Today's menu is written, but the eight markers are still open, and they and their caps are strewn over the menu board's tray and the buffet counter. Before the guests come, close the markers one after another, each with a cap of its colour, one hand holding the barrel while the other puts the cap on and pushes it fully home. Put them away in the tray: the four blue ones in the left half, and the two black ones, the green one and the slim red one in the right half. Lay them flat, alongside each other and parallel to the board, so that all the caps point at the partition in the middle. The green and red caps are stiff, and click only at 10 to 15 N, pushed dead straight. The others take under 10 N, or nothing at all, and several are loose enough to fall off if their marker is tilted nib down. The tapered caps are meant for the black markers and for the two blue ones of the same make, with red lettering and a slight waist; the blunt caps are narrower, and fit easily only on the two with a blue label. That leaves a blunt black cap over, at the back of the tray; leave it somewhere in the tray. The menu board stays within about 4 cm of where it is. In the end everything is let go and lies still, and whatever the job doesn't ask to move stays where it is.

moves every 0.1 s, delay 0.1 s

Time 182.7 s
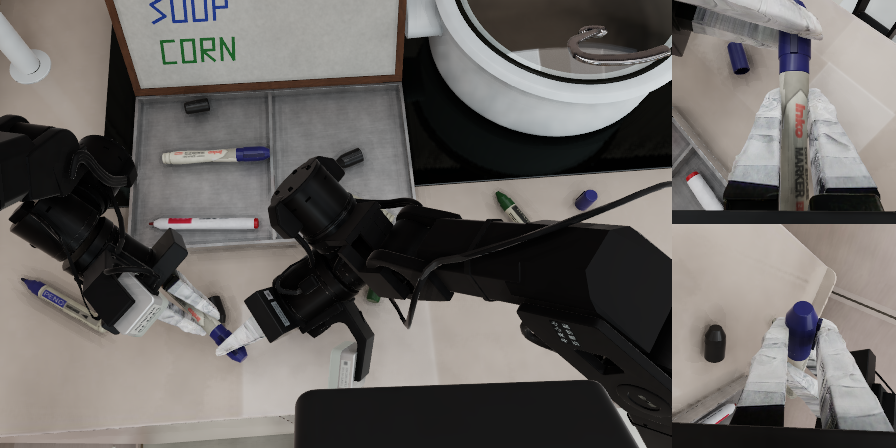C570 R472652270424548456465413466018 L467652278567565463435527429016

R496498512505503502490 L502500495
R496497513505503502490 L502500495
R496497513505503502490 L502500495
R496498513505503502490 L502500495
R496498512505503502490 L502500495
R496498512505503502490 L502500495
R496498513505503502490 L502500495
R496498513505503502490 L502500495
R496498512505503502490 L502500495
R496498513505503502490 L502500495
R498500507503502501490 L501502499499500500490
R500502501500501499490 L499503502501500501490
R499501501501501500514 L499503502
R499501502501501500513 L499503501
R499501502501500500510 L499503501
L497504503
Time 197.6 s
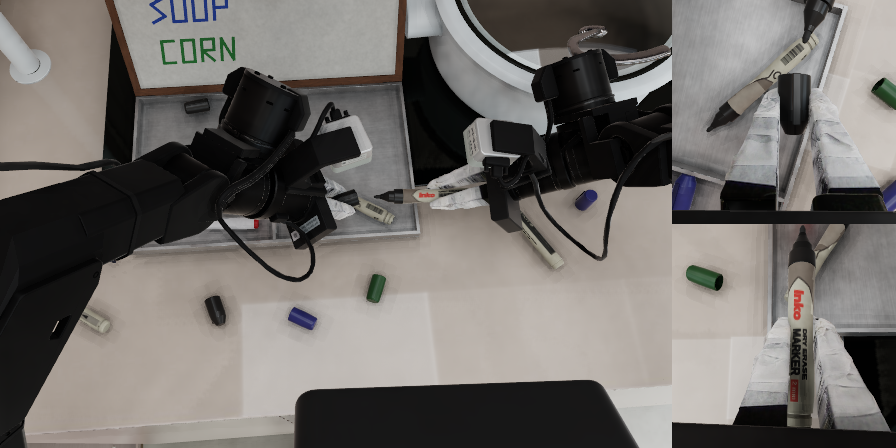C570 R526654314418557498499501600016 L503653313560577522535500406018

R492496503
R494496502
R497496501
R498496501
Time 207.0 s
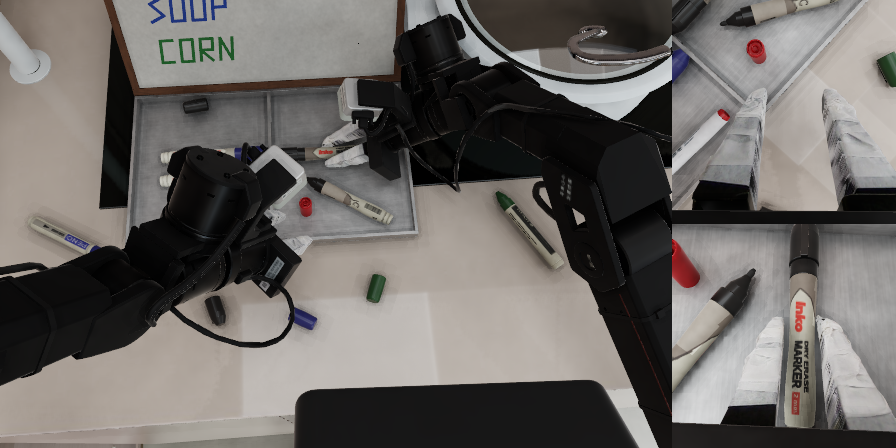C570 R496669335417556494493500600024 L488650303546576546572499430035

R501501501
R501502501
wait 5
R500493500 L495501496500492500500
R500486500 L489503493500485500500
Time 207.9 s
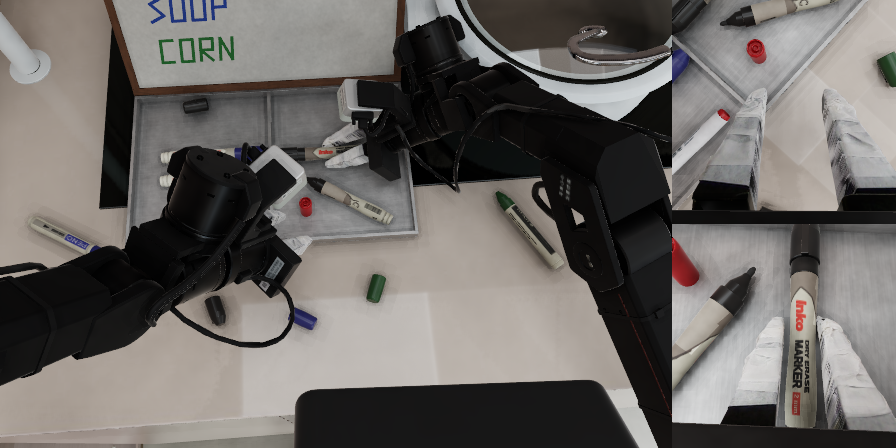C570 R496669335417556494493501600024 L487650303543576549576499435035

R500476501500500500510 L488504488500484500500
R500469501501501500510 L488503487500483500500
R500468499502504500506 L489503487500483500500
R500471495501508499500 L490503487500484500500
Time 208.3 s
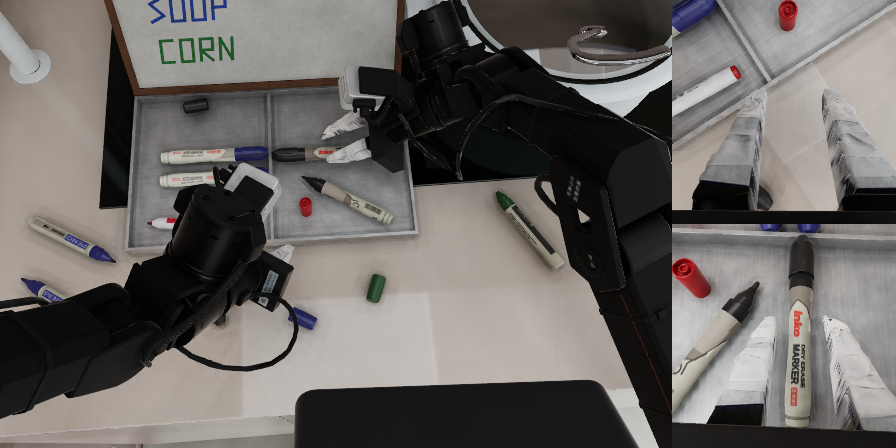C570 R497662336418557495495501600032 L482652300530577557589499455035

R500483489500510498500 L490504488500485500500
R500495485499511497500 L489505488500485500500
R501502484499511497500 L488505488500484501500
R501501484499511497500 L488506487499483501500
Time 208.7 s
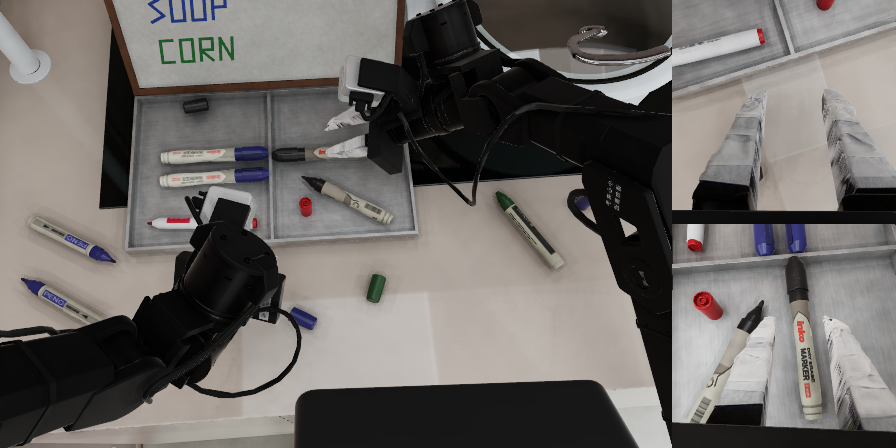C570 R497656333420559508511500599033 L477654296515576563598498479035

R501500484499511497500 L489506487499484501500
R501495485500512497500 L489506487499484501500
R501495485500512498500 L489507488499484501500
R501496485499511498500 L489507488499484501500
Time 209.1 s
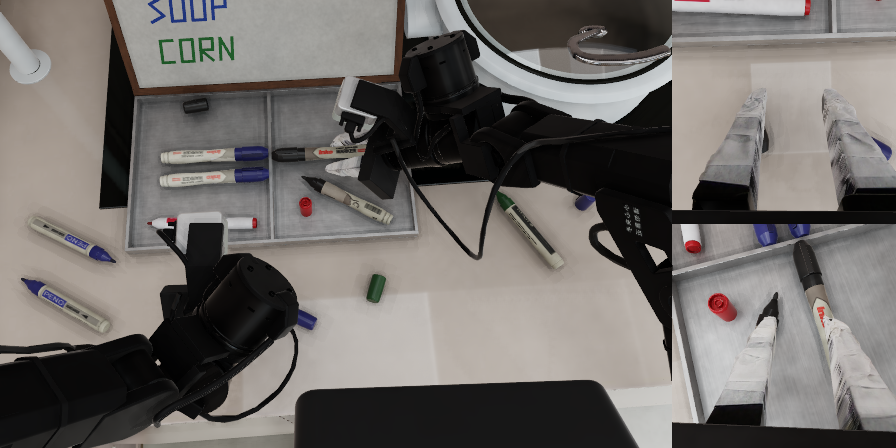C570 R498657329425563521528501596033 L471656292498576564600498506035

R501500486499510497500 L490507489499485501500
R500501488500509498500 L492506491498488502500
R499500489500507499500 L494505493498491502500
R500501492500504499500 L497505496499493501500
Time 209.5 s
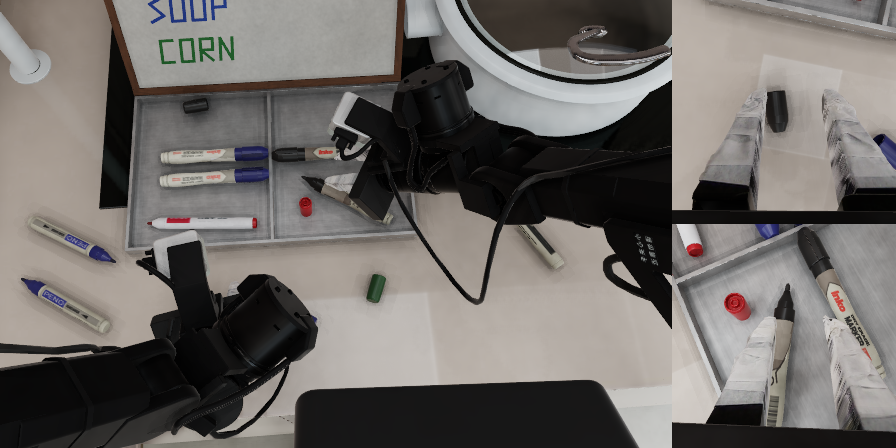C570 R499658324432566532543500590033 L466658287483577561596499529035

R500501495500503500500 L497506496500494501500
R500503497 L497507496500495501500
R500503496500502500500 L497508496499495501500
R500503496500503499500 L496507496499495501500
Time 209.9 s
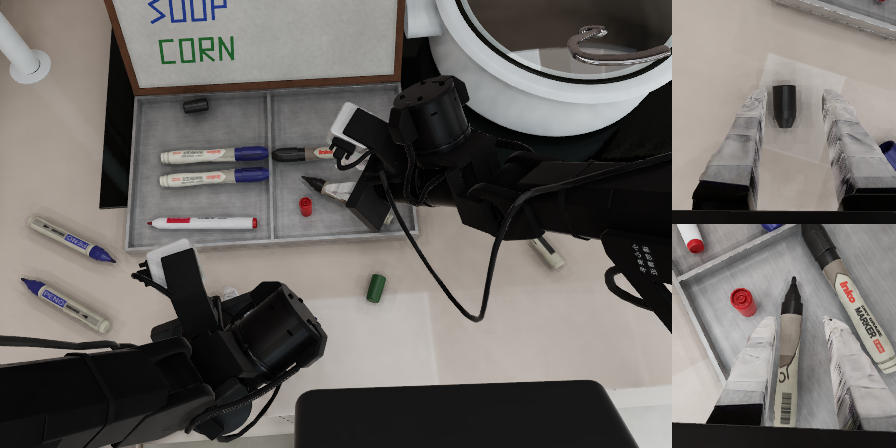C570 R499660323433566534546500589033 L465659286478577560593498536035

R500502496 L498505497499497502500
R499499498 L500503499
R500498499 L501502500
R500497499
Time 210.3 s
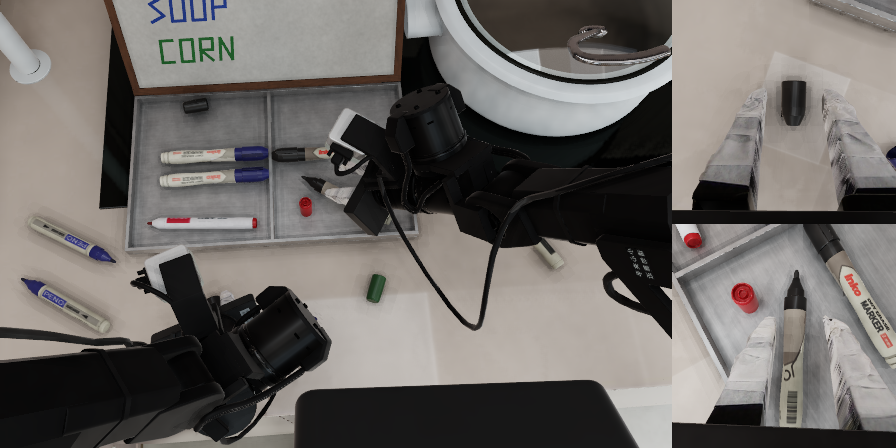C570 R499661323435567535547500588033 L464661285475577558592500540035

R500497499
R500498499
R499498500
hold
hold
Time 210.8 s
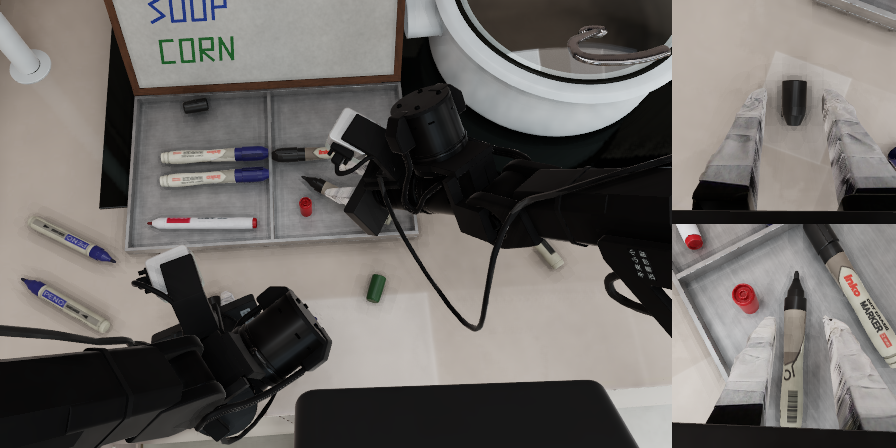C570 R499661322435567535548500588033 L464661285474577558592500540035

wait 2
R499508500 L501509500499500499500
R498516499 L502518500
R499521498 L500522500
R501526497 L498523499
R501522498 L497519499
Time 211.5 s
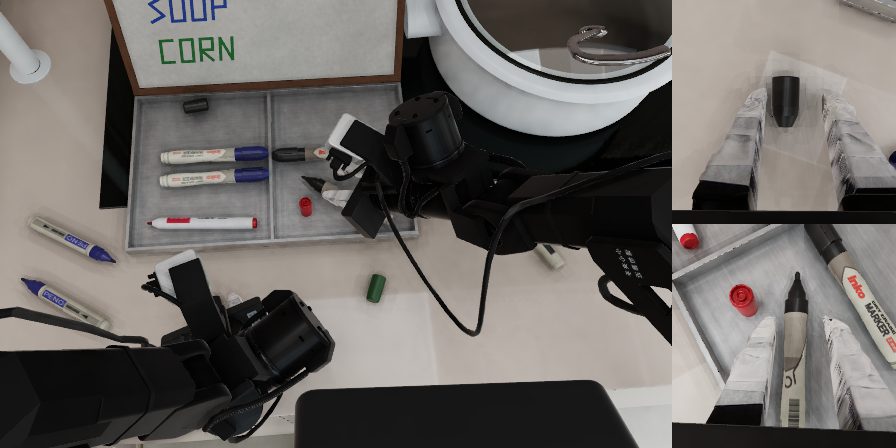C570 R498664323434566536548499588033 L466666286476577559592498540035

R501516500 L496516498
R501510500 L497510499
R501506500 L497505499
R501505500499499500467 L498502500499500500464
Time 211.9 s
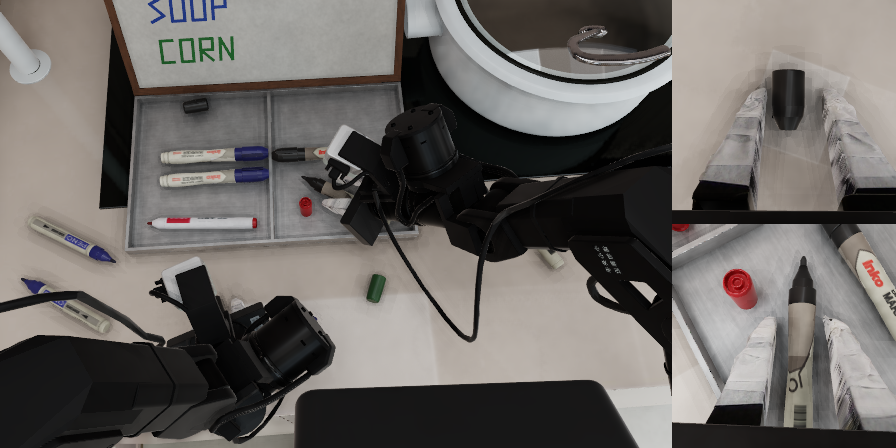C570 R498668322434566536548500588033 L465670285476578558592499539035

R501504500499499500467 L498502500499500500464
R501504500499500500481 L498501500499500500478
R501504500500500499484 L498501500499500500482
R501504500500500499484 L498501500499500500482
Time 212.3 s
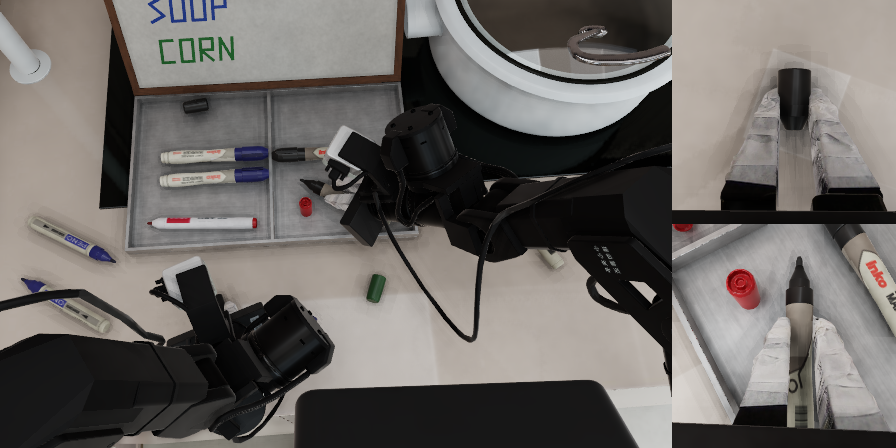C570 R498668322434566535547500588016 L465671285476578558592500539017

R501504500499500500484 L498501500500500500482
R501493500 L499488500
R501483500 L499474499
R503468498501497500490 L507462502500504496490
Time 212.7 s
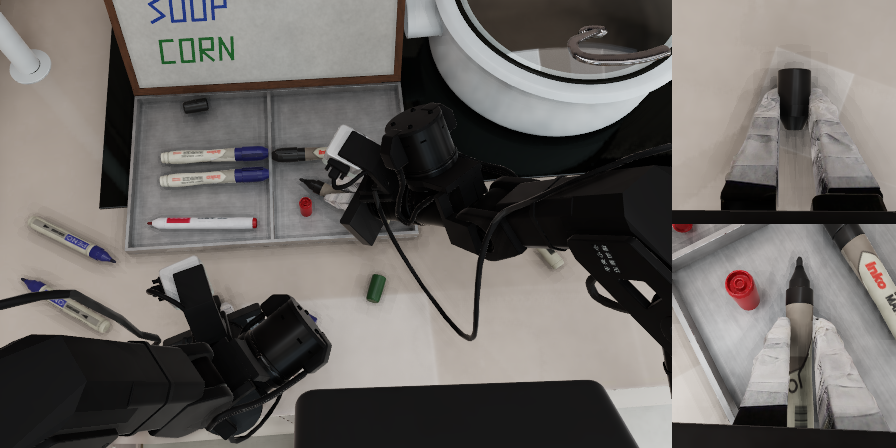C570 R498668321434567534547501588016 L463668284474579556592503539017

R504456498503495500490 L516455505501508491490
R507461498505490502490 L520467505501511487490
R510475495506486503490 L523481504501514484490
R515490493505485501490 L522491503501515485490
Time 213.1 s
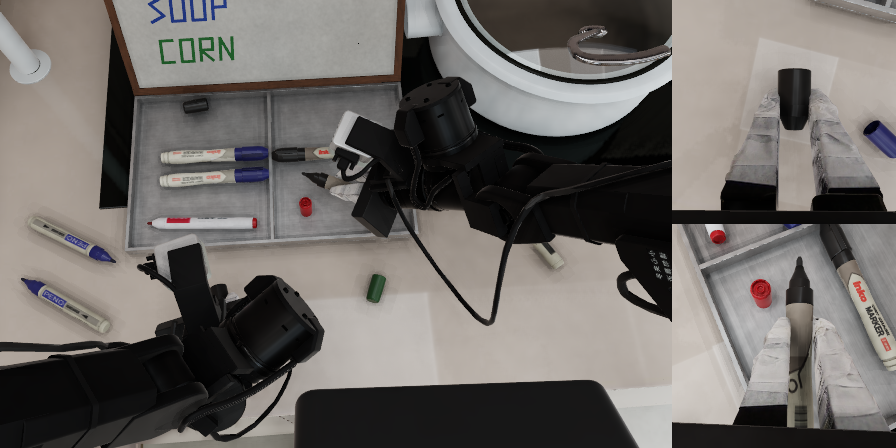C570 R500657320430565529536497593016 L470658285490582557596493526017

R516497490504485500490 L519493504500514486490
R515495490504485500490 L519492505500514486490
R514491490504485501490 L519492505500513486490
R513489490504485501490 L519492505499513486490
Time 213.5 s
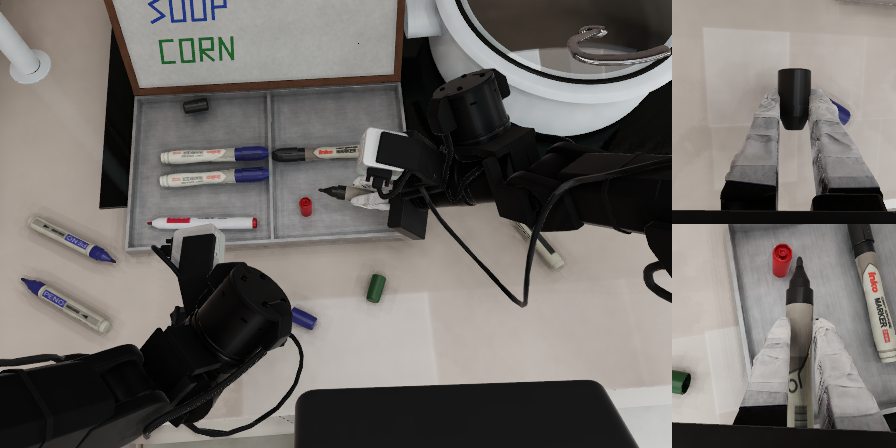C570 R506657316425565516514492599016 L479657286519582554597475504018

R513490491505485501490 L519492505499514487490
R513488492505485501490 L519492506500514487490
R513488492505485501490 L519493506500513487490
R513488492505485502490 L519495506499513488490
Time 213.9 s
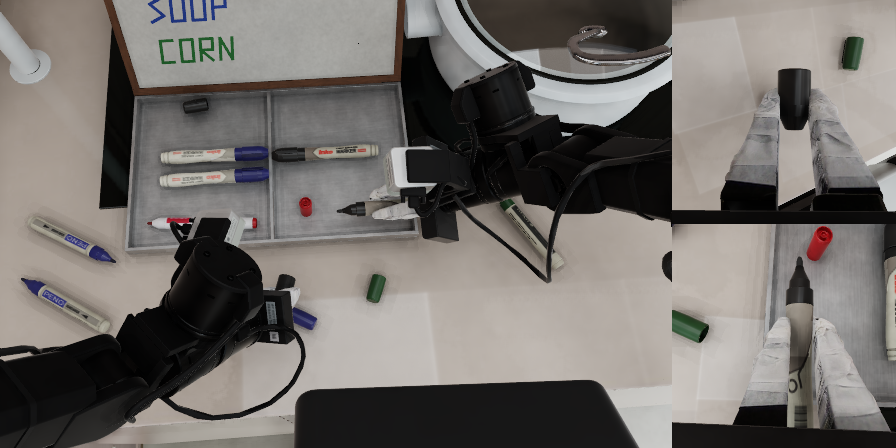C570 R511656311423564501490487599016 L488654287546577545589456484018

R512489492505485502490 L518497506498514489490
R513491492505485501490 L519498506498514488490
R513492492504485500490 L519498507499514488490
R513495492504485500490 L519501507499514489490
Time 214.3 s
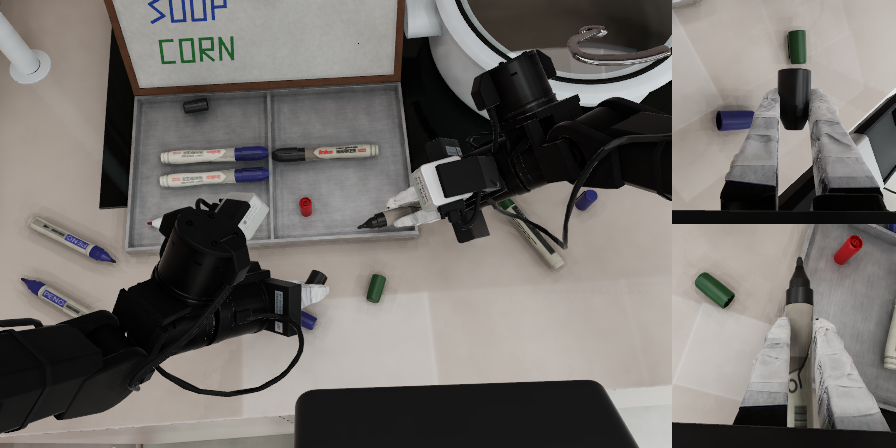C570 R516653307424563488468479592016 L496652287567567531574441467018

R512497493504486501490 L518503507498513489490
R507498496502491501490 L511504506499507494490
R500497497501496500490 L508506507499503498490
R496497496501497500490 L510503506500503498490
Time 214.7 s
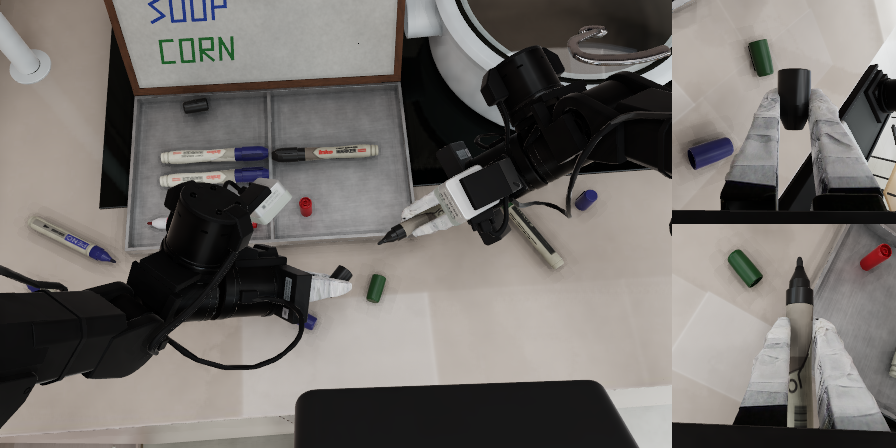C570 R521654305426564478454476585016 L502652288579559518560432458018

R495496496501497501490 L510500506500503498490
R495497496 L509501505500502498490
R495497496501498500490 L509500505
R495497495502497500490 L508501504500502498490
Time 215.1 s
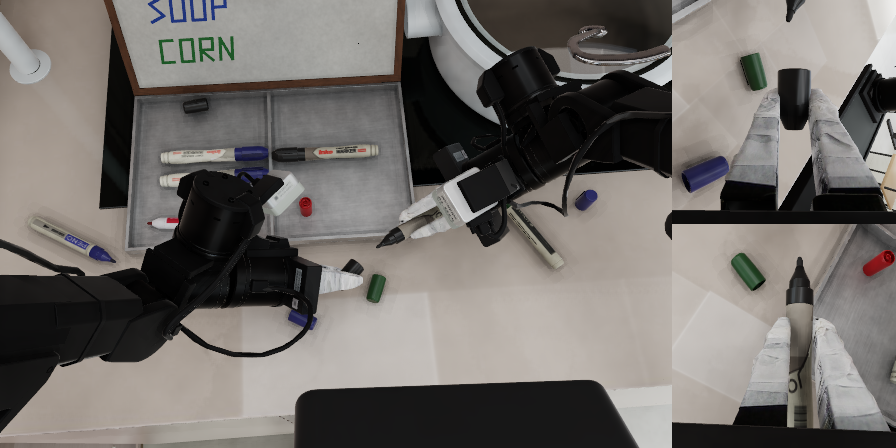C570 R520653304427564477452476584016 L504652290581557516557430456018

R495497495502497501490 L509500504501503498490
R496497496 L507500503
R497497498 L505500502
R498496498 L503499501
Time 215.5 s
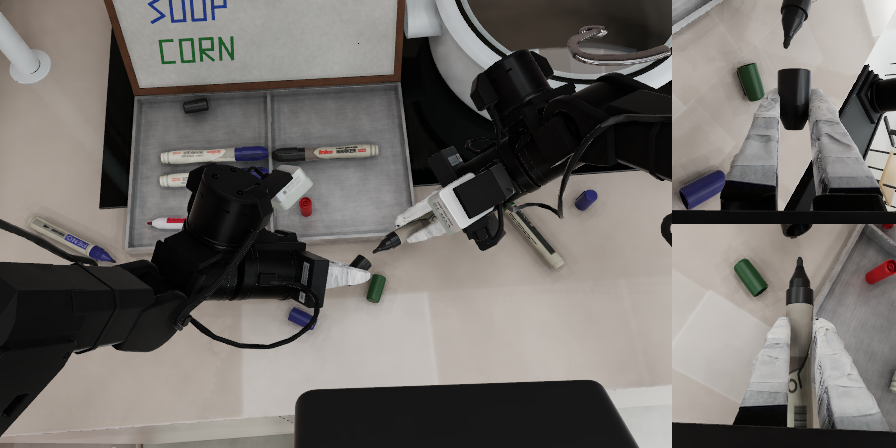C570 R519653303427564476450475583016 L506652291582555514555429455018

R498496499 L502499500
R499496499 L502498500
R498497499 L502499500
R499498499
R499498499
hold
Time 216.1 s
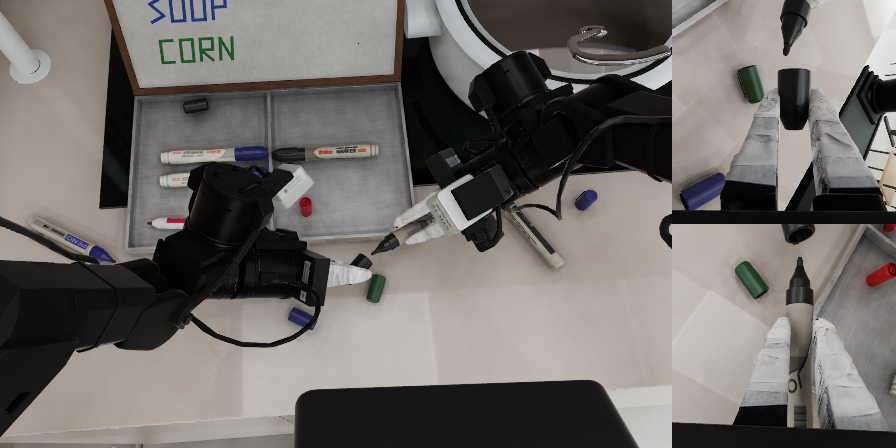C570 R518653302427564475449475582016 L507652292582555514555429455018

R500498500
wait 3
L500502500501499499490
L500505500502498498490
L499507500502498498490
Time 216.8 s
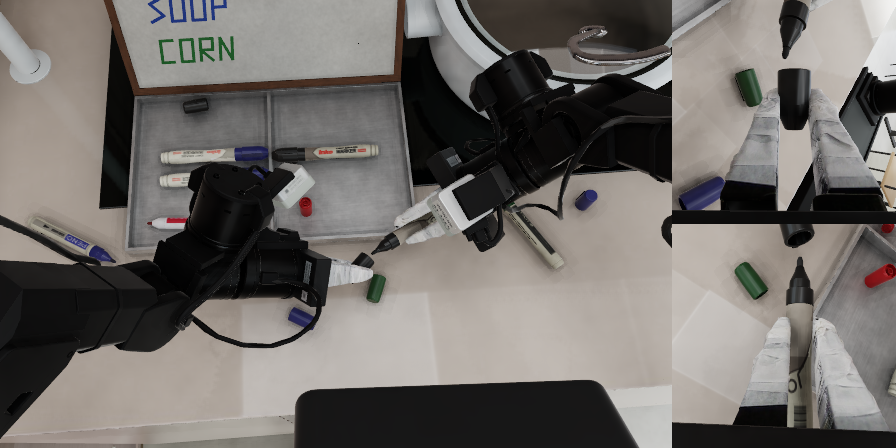C570 R518653302427564476450474582016 L507652292583554515554430454018

L500506501
L501504501
L501502501
hold
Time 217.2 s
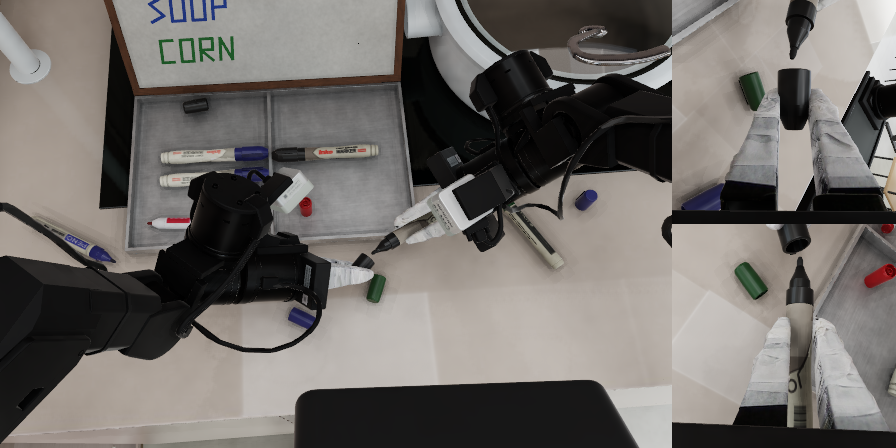C570 R518653302427564475450474582016 L507654292584552517554430453018

hold
hold
L500501501
L500501502
L501500503
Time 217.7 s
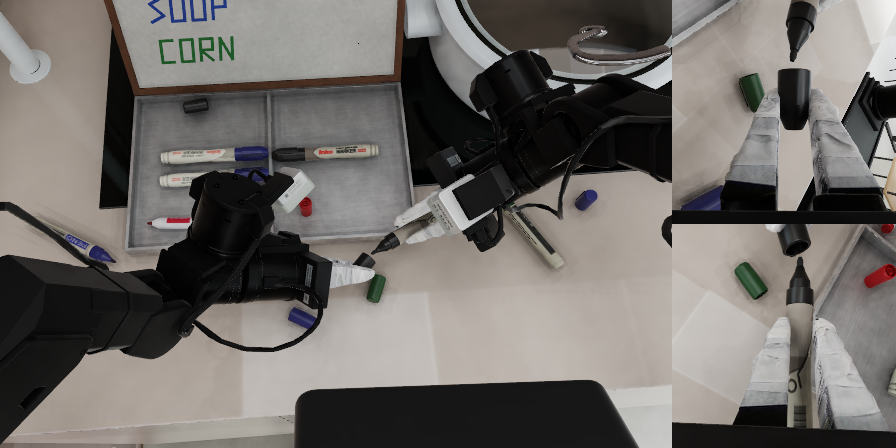C570 R518653302427564475450474582016 L508654292584552517554430454018

L502500503
L503500503
L503501502
L505501499
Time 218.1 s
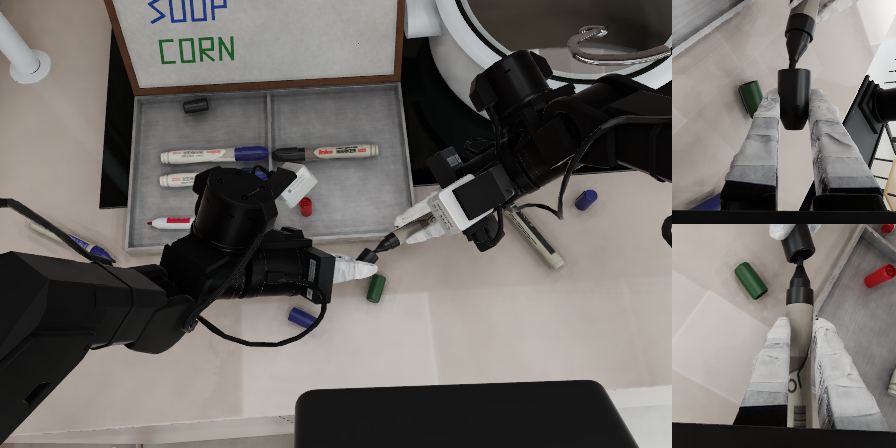C570 R518653302427564476450474582016 L509653294584552518554430453018

L506502496
L508501497
L508500498
L505499504
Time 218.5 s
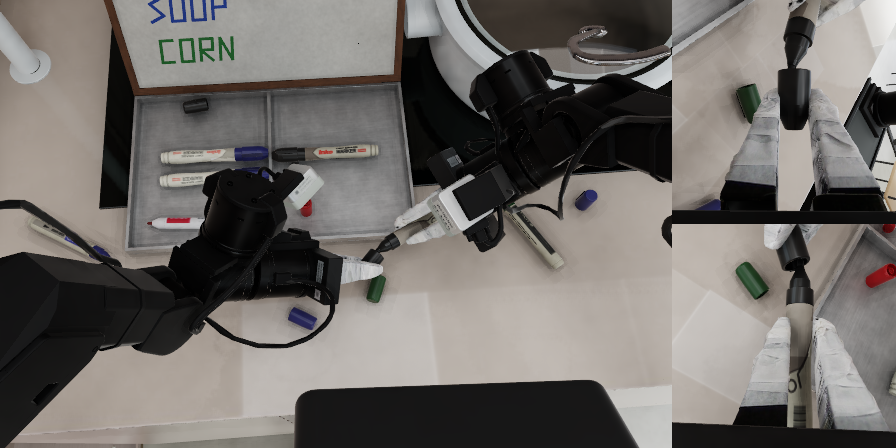C570 R519653302428564475449475582016 L510654294583553518555430455018

L503498510
R498499499 L499496516
R497499498 L496496521
R497498497 L497495520
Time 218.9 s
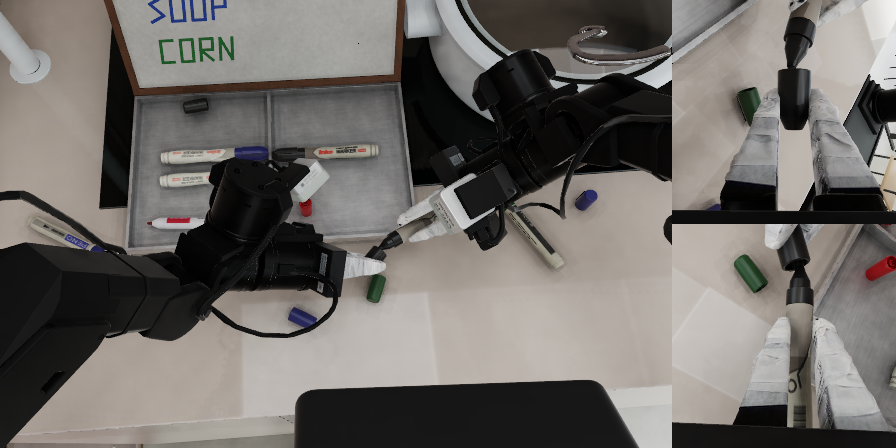C570 R519654303428565477450474583016 L511654295583554514554429455018

R497498496 L498495520503499499490
R498500495 L500496515503504499490
R499500495 L502497514503508499490
R499500495 L504497512503510499490
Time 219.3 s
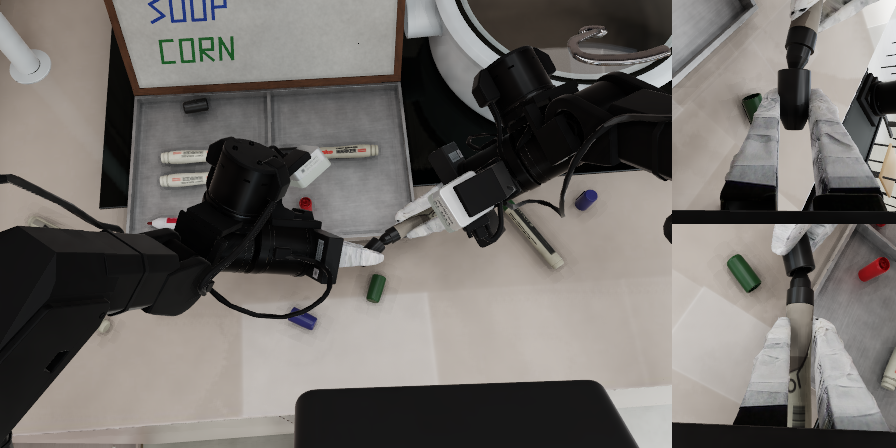C570 R519653304427565478450472582016 L510654297584554508551428452018

R498500495 L506497510503511499490
R498500495 L508498506503513499490
R498500496 L509498503503513499490
L506500503501507499490
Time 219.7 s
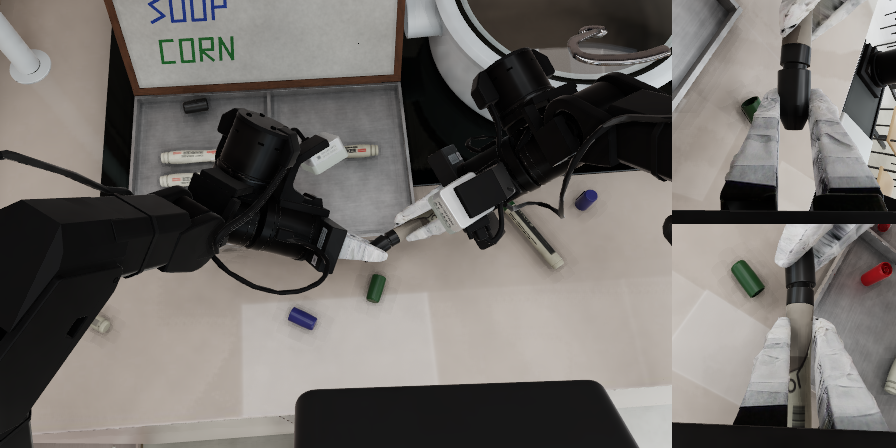C570 R518653303427564476450474582016 L512654297584554492540430441018

R499500498 L503499503502502498490
R497498497499499501490 L502498502504501498490
R495497495 L503495504504500497490
R494496495499498502490 L504494506505500497490
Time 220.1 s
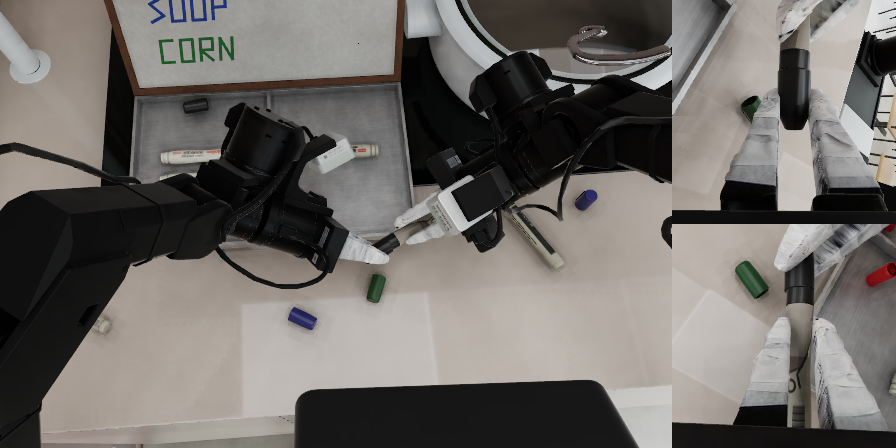C570 R518653302428564476449474582016 L512654297584553490538429441018

R494497494499497502490 L505493507505500497490
R493496492498497503490 L506492508505500497490
R492496493498498503490 L506492508505500497490
R493495493498498503490 L505492508505500497490
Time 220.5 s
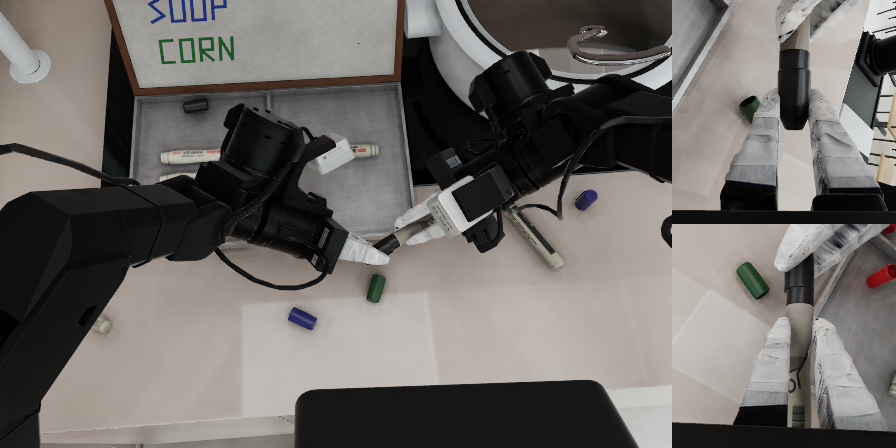C570 R518653302428564475449474582016 L512654297584553490538429440018

R492495494499498503490 L505493508505499497490
R492495494499498503490 L505493508505499497490
R492496494499498503490 L505493508506500497490
R493496494499498503490 L505493508505500498490
R493496494499497503490 L505493508505500498490
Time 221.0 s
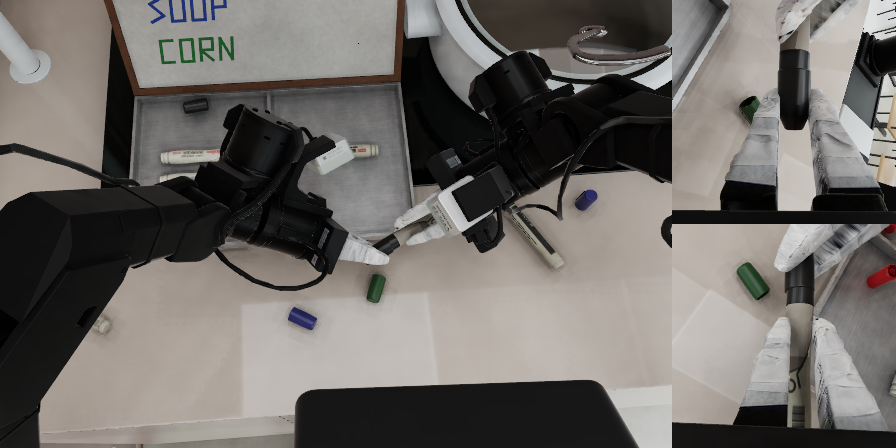C570 R518653302428564475449475582016 L512654297584553490538429441018

R493496494499497502490 L506493508505500497490
R493496494499498502490 L506493508505500497490
R493496494499498502490 L505493509505499497490
R493496494499498503490 L505493509505499497490
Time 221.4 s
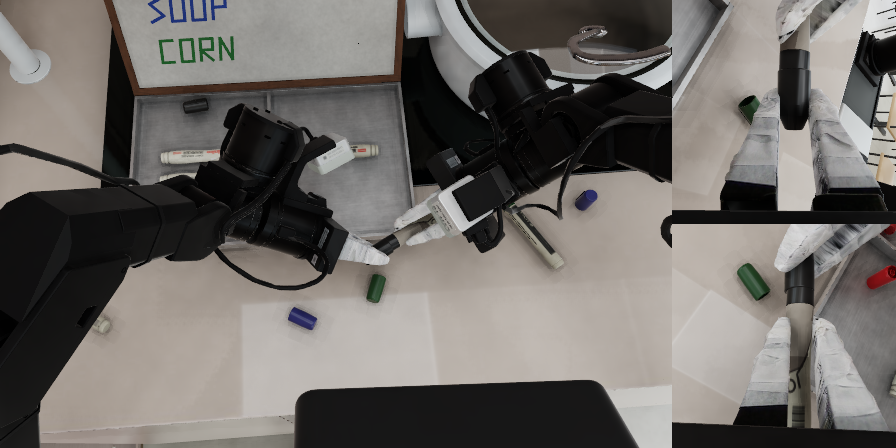C570 R518653302428564475449475582016 L512654297584553490538429441018

R493496494499498503490 L505493509506500497490
R492496494499498503490 L505493508506500498490
R496498498500499501490 L503496506503500499490
R500500502501500500490 L501498503501500500490
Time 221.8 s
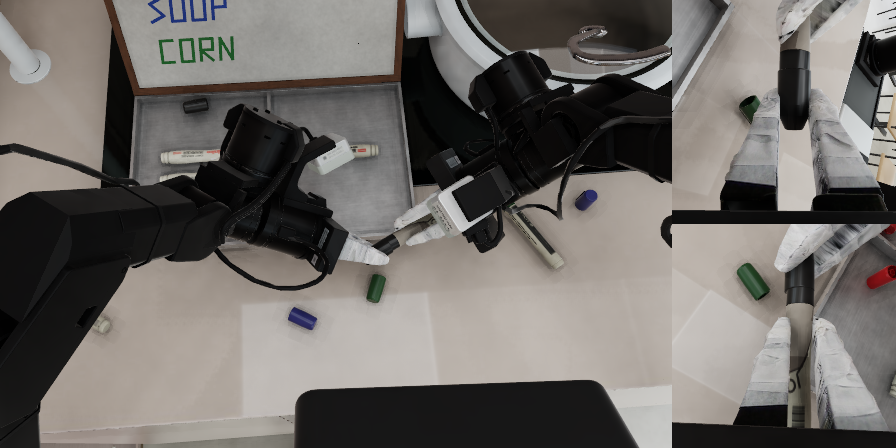C570 R518653302428564475449475582016 L512654297584553490538429441018

R500500502 L501498503502500499514
L502498504502499499513
L501498503502499499511
R505502505
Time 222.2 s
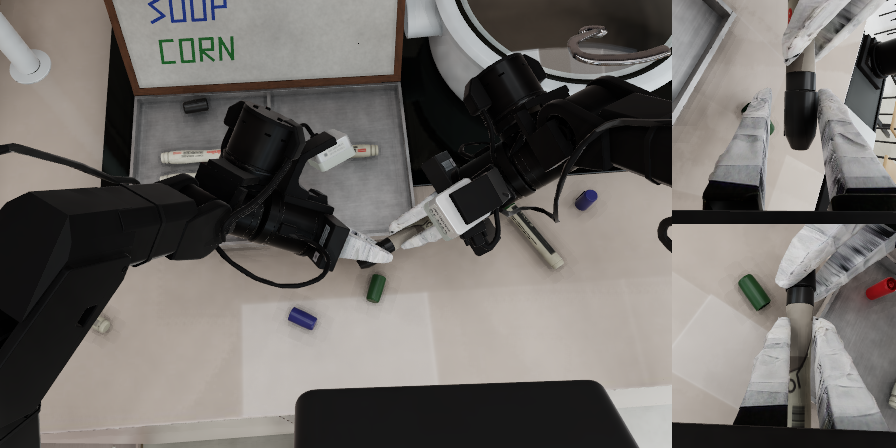C570 R517652300427563473448474582016 L513654298585553492538430439029

R506502507501502498490
R504502505
R503501504
R502500502 L489493502
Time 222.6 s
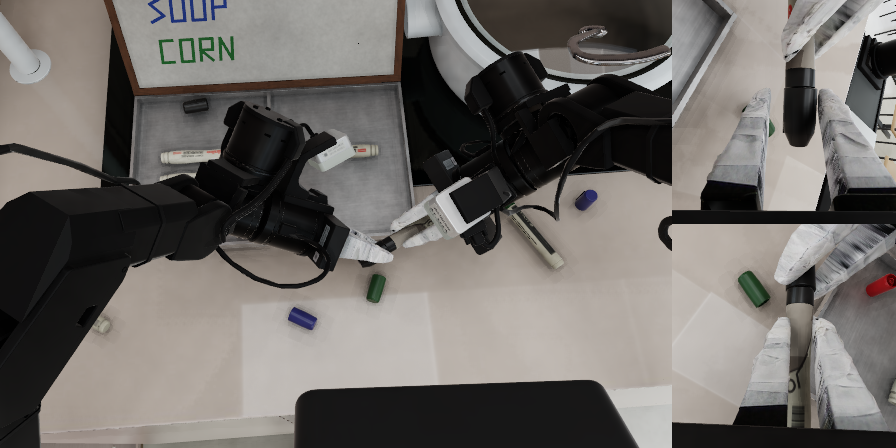C570 R517652301427564474448475582016 L513654298585553492538430439030

R501500501 L478486503
R500500509499504499490 L468482505503504502500
R499500517497507499490 L463482508507508504500
R490502525495512498490 L470487509508510506500
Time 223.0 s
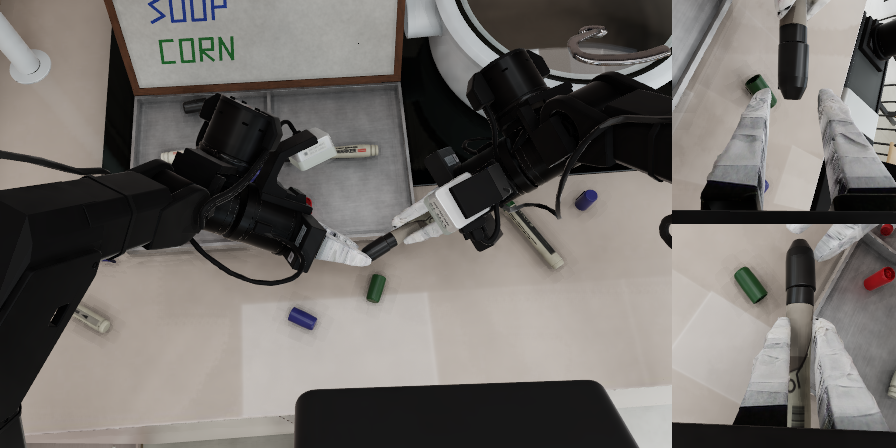C570 R518652303427564476451476584016 L505651297582556487535433435030

R480505528493515497490 L478494508508511507500
R482504520497510498490 L487498506505508505500
R480505518497509499490 L488503505504508505500
R478506523494513498490 L486505504507511507500
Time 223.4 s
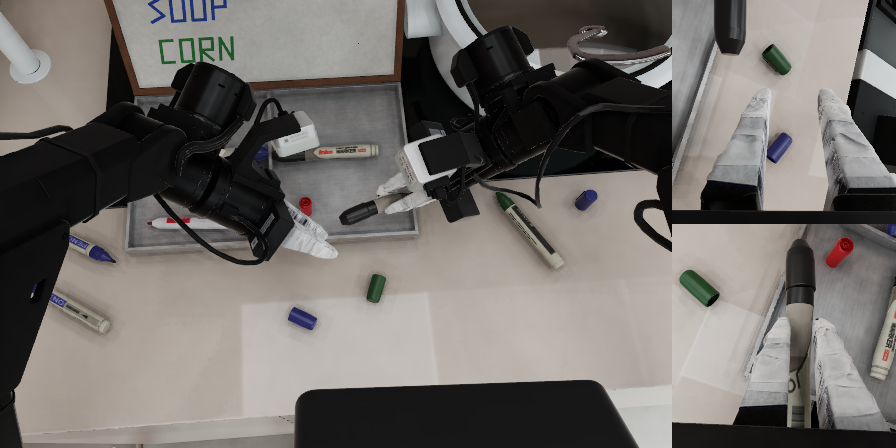C570 R512654313426566485469486594016 L497648298574564481528444422030

R481506519496510499490 L489504504505508505500
R480506519496510499490 L489503503505508505500
R477505524493514499490 L485504503507512507500
R480503519496509500490 L489502503505508505500
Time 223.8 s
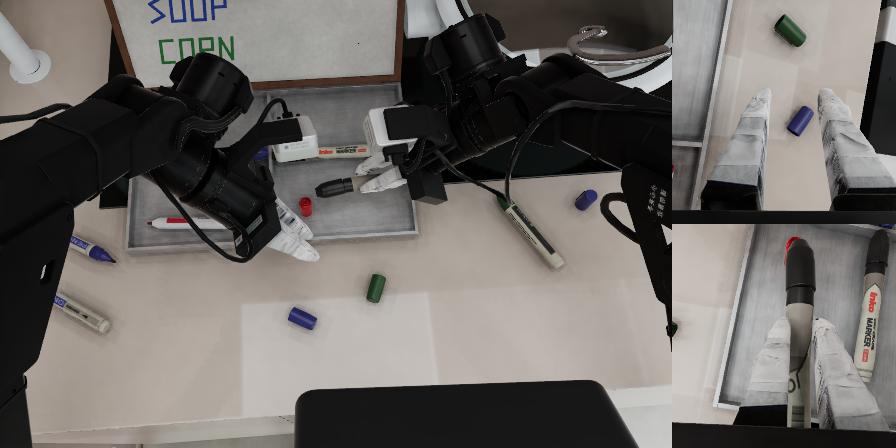C570 R504656322426567493487496599016 L492649298565573477519455413030

R482510515497507500490 L489503504505509506500
R481515517496510500490 L484504503508513508500
R485522510497506500490 L482502504509514508500
R491525502 L483502503508513507500
